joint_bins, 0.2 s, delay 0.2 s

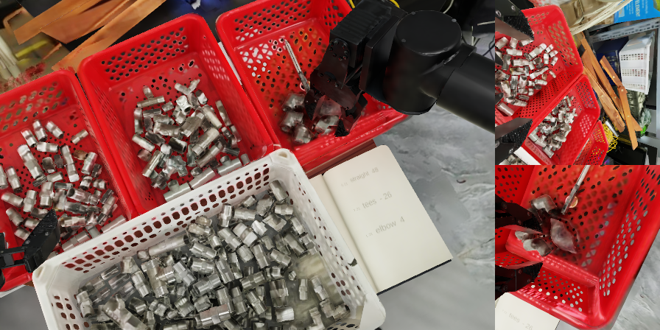R joints -67 -36 78 -79 -164 -1 -82, 488 -170 45, -8 2 -100, -75 -66 5, 21. L joints 17 11 28 -153 -12 72 -56, 382 322 183, 79 -26 -56, -31 -95 0, 82. Camera 164 31 806, 33 -5 -94, -16 -99 0

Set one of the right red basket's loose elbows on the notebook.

125 107 124 96 120 138 118 0 128 128 128 128 128 128 128 255
